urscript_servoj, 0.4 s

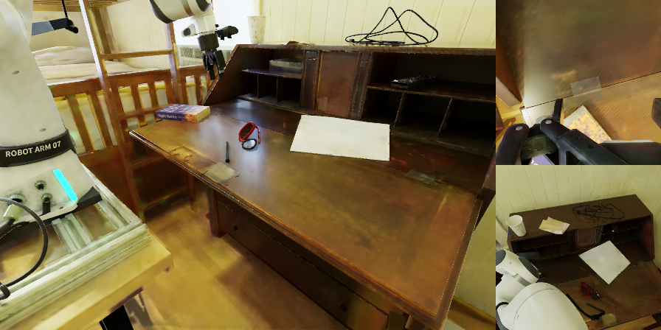R joints -14 23 34 -110 -29 131 -128, 614 155 129, 10 -13 -99, -28 -95 10, 88. Camera -37 -623 299, 63 61 -49, 68 -73 -3
servoj([-0.2505, 0.4053, 0.5888, -1.9223, -0.5075, 2.2801, -2.2254])
rq_move(0)

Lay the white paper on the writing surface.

servoj([-0.2836, 0.3776, 0.5751, -1.9481, -0.7029, 2.3660, -1.8219])
